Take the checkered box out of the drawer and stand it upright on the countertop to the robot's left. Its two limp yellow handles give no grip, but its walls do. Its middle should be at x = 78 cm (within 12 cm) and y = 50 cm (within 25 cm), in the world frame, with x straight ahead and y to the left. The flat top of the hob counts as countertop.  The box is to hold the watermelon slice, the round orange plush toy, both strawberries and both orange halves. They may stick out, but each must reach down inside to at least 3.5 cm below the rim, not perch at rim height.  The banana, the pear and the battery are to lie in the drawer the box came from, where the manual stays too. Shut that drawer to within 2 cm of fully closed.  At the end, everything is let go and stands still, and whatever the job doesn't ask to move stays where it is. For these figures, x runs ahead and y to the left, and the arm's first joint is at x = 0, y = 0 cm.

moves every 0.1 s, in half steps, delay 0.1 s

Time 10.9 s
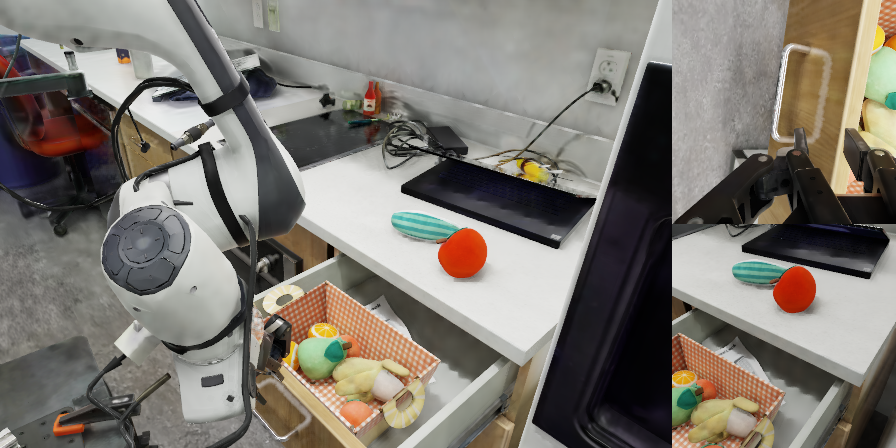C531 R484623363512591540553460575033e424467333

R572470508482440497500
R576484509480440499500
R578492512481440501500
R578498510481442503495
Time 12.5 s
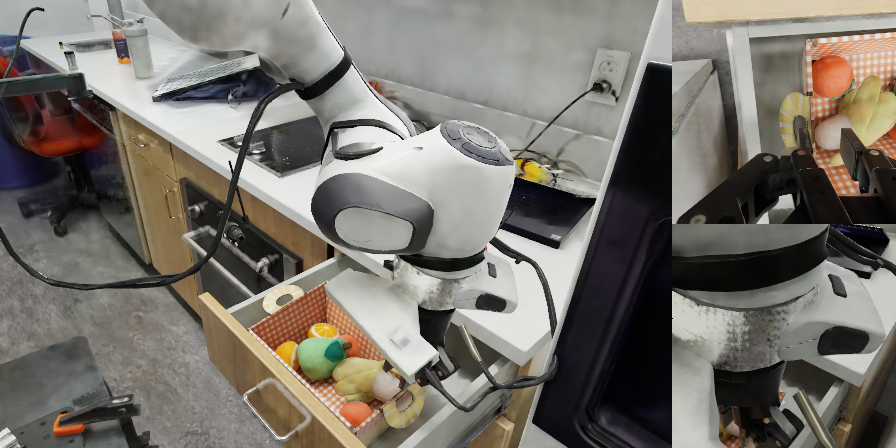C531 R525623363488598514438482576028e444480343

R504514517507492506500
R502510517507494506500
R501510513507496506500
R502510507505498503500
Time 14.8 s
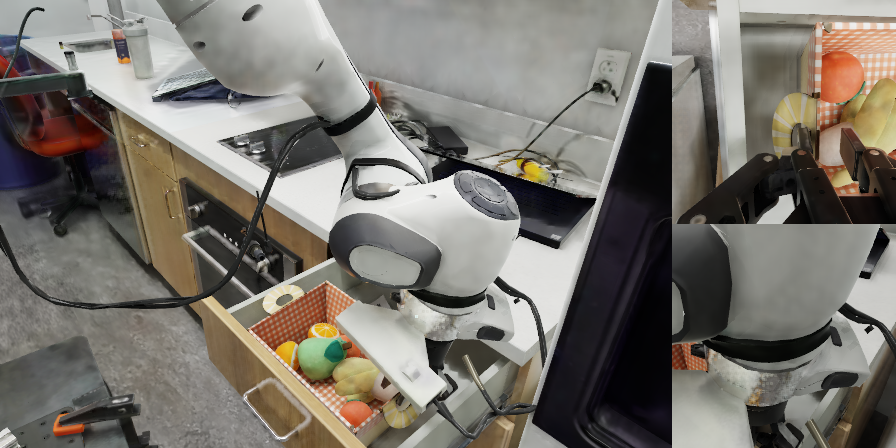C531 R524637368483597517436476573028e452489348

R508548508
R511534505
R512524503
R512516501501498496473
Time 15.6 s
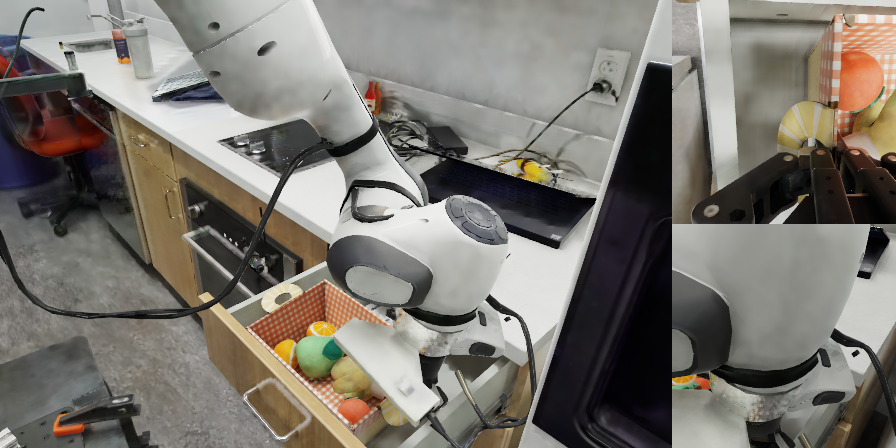C531 R524643369484597517436477573006e455492350

R508512500499498496494
R508510500499500498494
R506510500
R504508499
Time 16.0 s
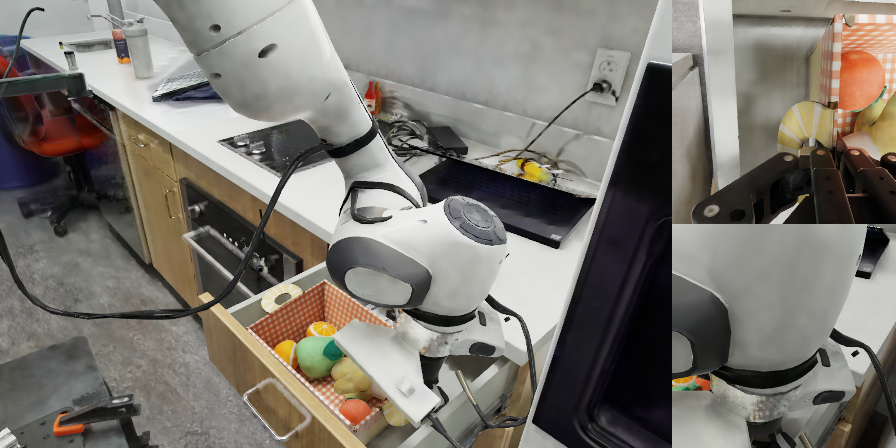C531 R524643369484597517435477572006e455492350

R504508499
R504508499
R503478511
R500448523500500500494
R495414536
R485384542501502502494
R465350547
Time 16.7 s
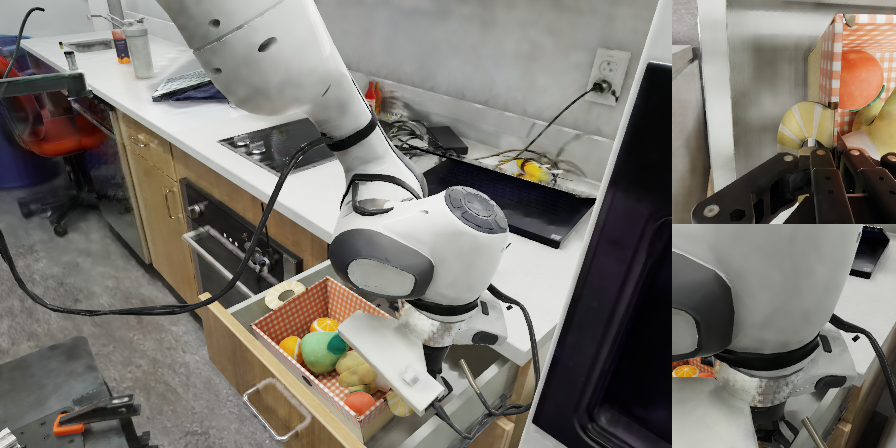C531 R527638374487598517434478572006e452490350

R447326546500502508494
R431314544500500508494
R417310541498500508494
R410314537498502508494
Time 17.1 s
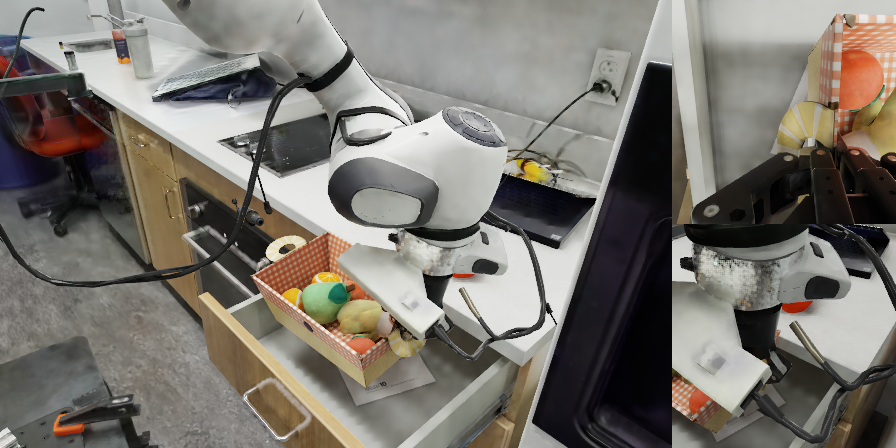C531 R525617385487597519433478571006e443481346

R407318534498502510494
R420368513498502510494
R437416490496502507495
R452460471494502507494
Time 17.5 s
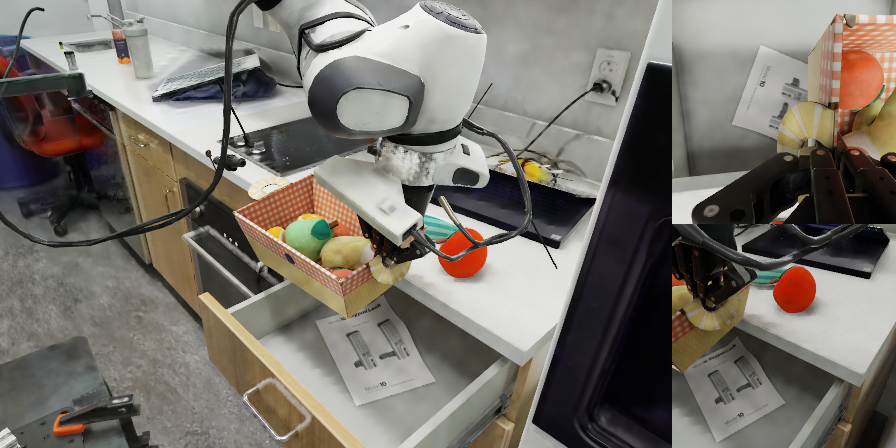C531 R518596394487597521433476571006e433472340

R459482465494502509494
R463488468494502509494
R466484473494502507494
R472480480495502505494
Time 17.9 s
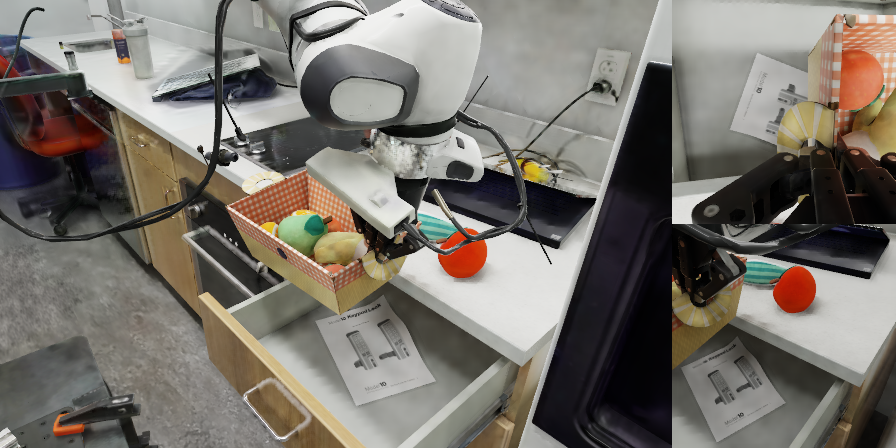C531 R516596391485597518434476572006e431471338

R478480490
R486484497
R494492499
hold
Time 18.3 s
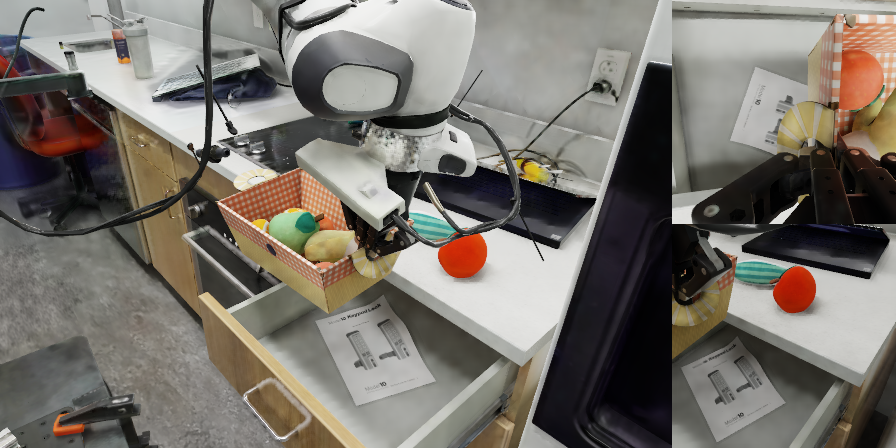C531 R513593389484597518435476572006e429469336

R504506499
R504506501
R506506501
R506504501
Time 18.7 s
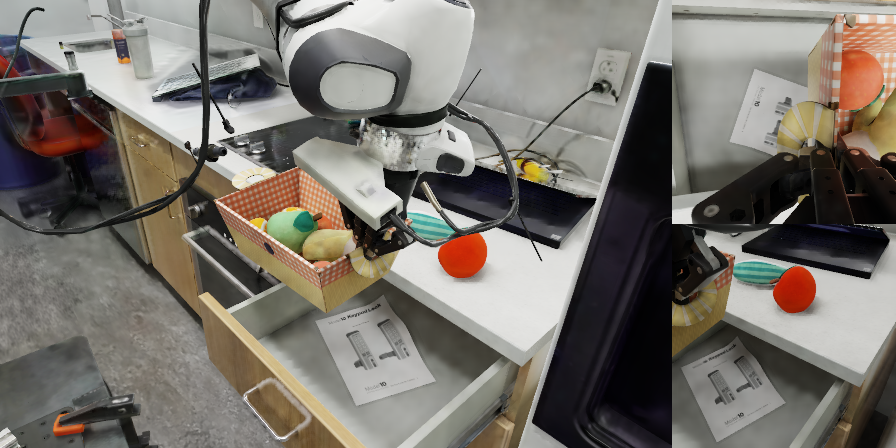C531 R513594389483597518435476572006e429469336

R506504501
R506504501
R506504501
R506504501
R507502504
R507502504
R507500504
R505500503
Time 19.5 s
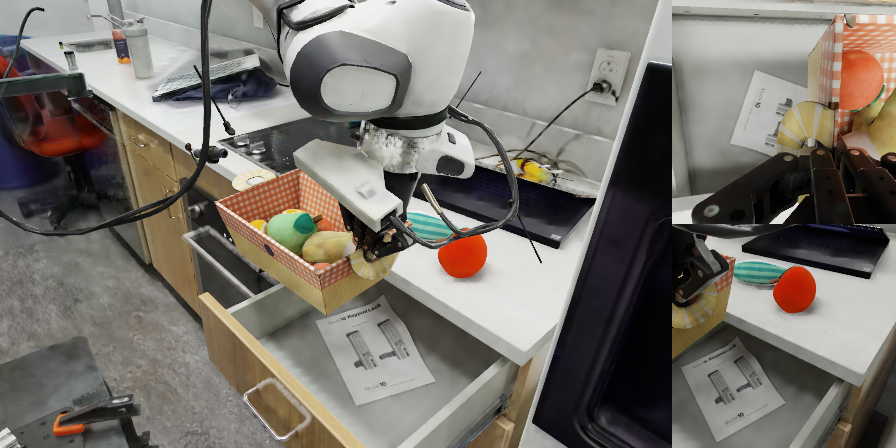C531 R513594389483597517435476572006e429469336

R505500503
hold
hold
hold
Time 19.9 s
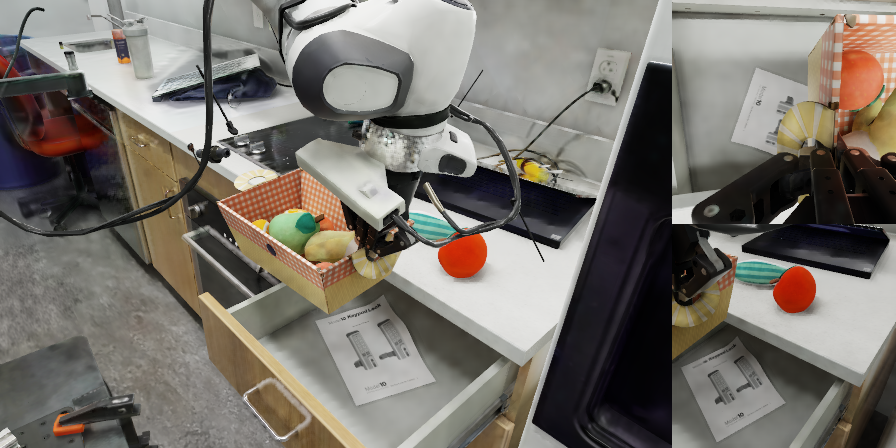C531 R513594389484597517435476572006e429469337

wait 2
R470496546
R439492594
R412488634
R397484653
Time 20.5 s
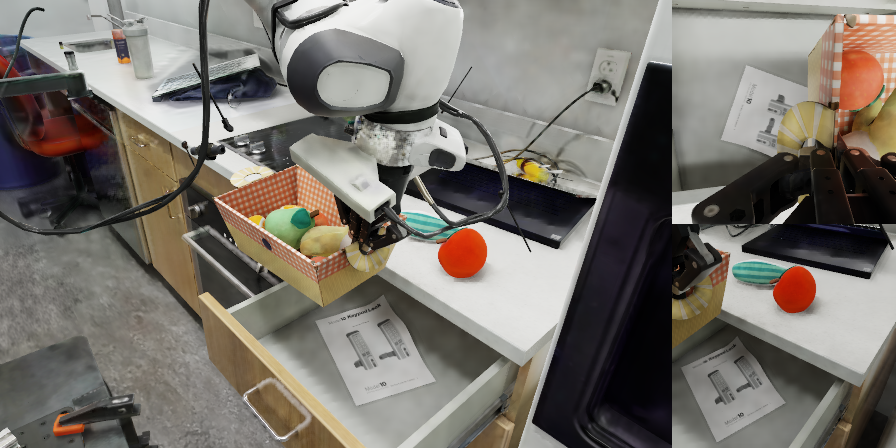C531 R508594399484597517435477572006e428469338

R402480657
R413478653
R450482656
R483488663
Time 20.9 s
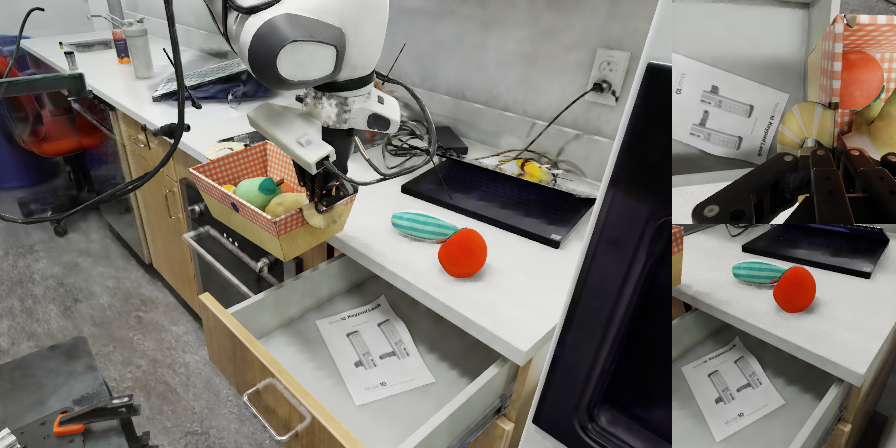C531 R492591425484597518434476571006e425471345

R533500661
R568510660
R600516651
R619518648497502505494
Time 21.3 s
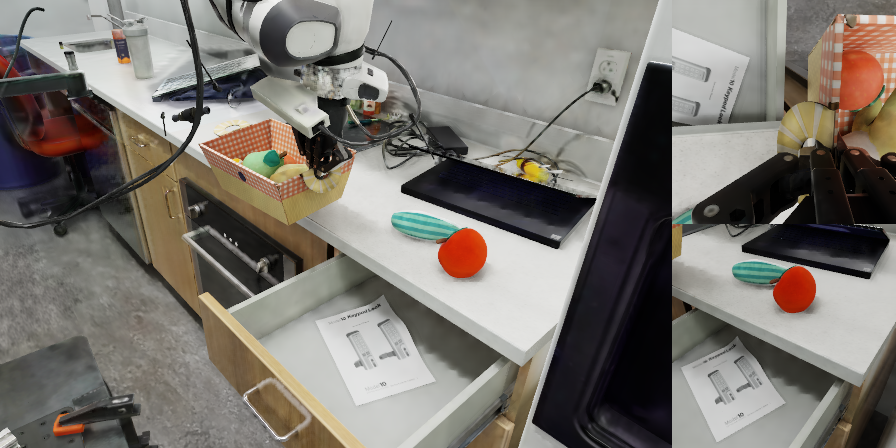C531 R498589448486597518434477571006e430480356

R623526639499502506494
R623534633499500506494
R588560599499500506494
R558578571
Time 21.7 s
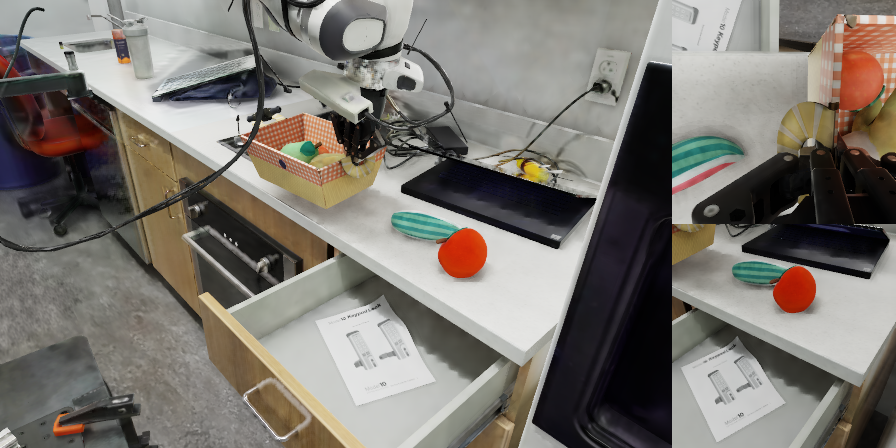C531 R516595466486598517434478572006e441499370

R530572545
R510558525500502506494
R500530516502502507494
R495512511502502507494
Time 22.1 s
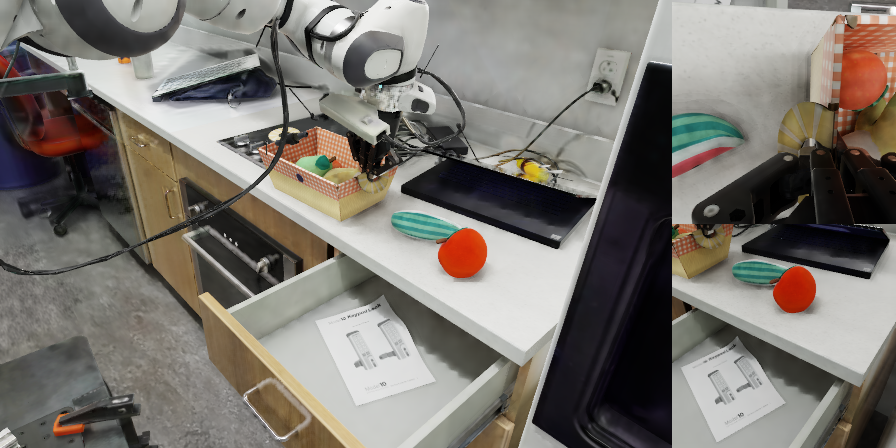C531 R519603469486598517434478571006e446509374

R494510507500502506522
R493512504500502506522
R493512504500502506520
R491510502500502506510
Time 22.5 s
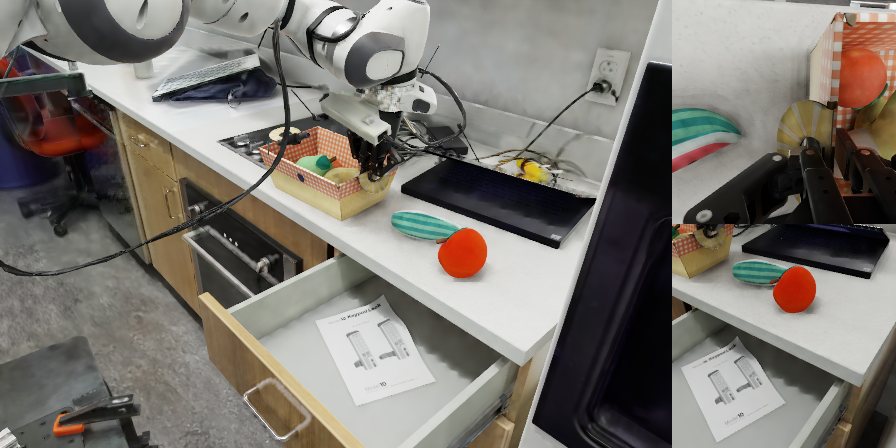C531 R519603470487598517433478571027e446510374

R491510502500502506500
R492510500500502506500
R492508500500502506500
R494506499
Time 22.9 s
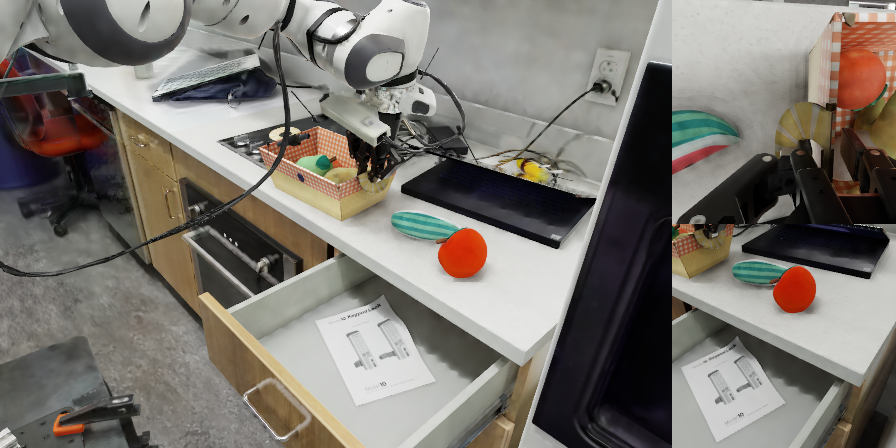C531 R518604470485597517434477572028e447511374

hold
hold
hold
hold
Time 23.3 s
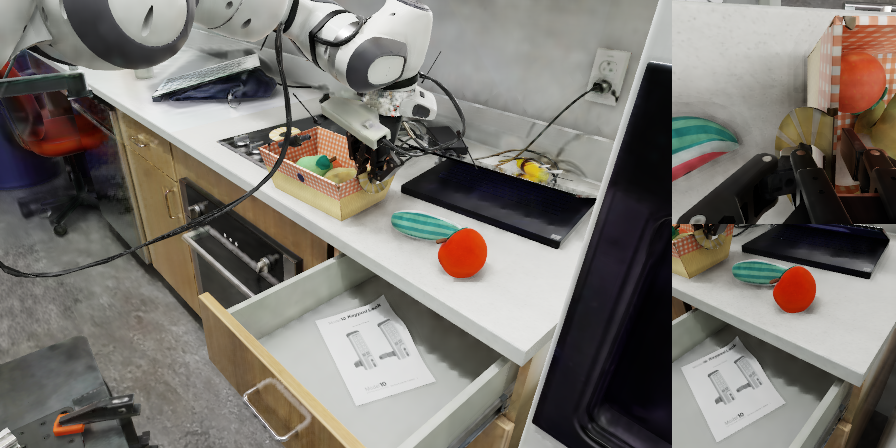C531 R518604470484597518435476572028e447511374

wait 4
R506462493500502500500
R511426488
R495418503498536501511
R477424517498568501511
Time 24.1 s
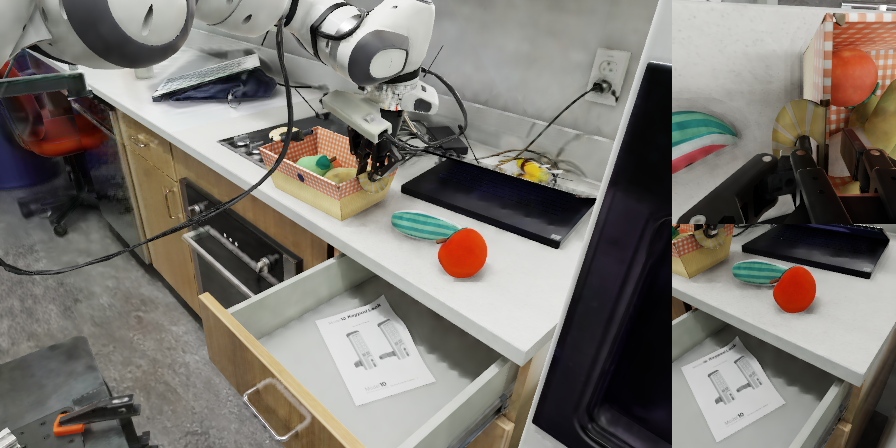C531 R519597471485597520442475578035e445509374

R457448530495592503518
R443472537493604502510
R439486536494610500519
R442490533496612501510
